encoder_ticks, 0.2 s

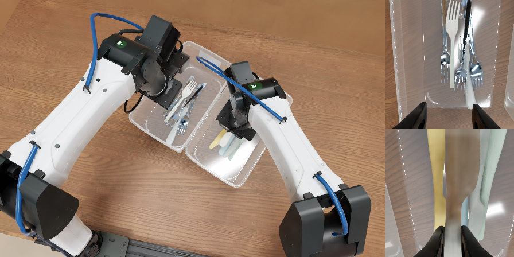R joints 26 120 98 -65 -2 48, 379 -67 81, 4 5 -100, -38 -92 -6, 16. L joints -16 109 101 -67 1 5, 405 127 165, 22 -9 -97, -36 -93 0, 40. Camera 148 2 748, 29 6 -95, 20 -98 0
2348,3409,3169,1308,2029,2596,16,1863,3287,3202,1288,2062,2101,40

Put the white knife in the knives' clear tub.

2350,3423,3131,1354,2023,2603,0,1863,3287,3202,1288,2062,2101,42
